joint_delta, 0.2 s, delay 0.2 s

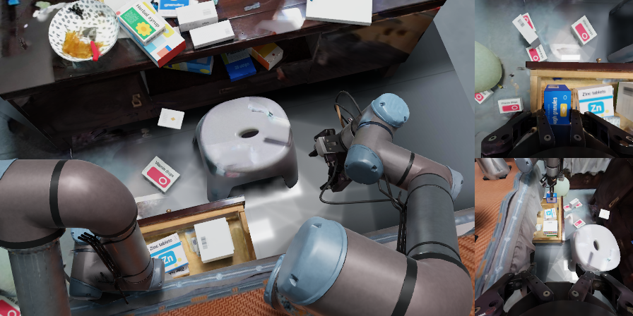R joints 51 -90 133 -115 -75 50, 362 -287 512, -7 38 -92, 100 0 -7, 88. L joints 76 -40 145 -190 -92 -193, 316 301 252, -11 0 -99, 0 -100 0, 45. Camera 67 2 1695, 31 -8 -95, -24 -97 0

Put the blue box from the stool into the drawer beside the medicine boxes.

L495575476448500496499
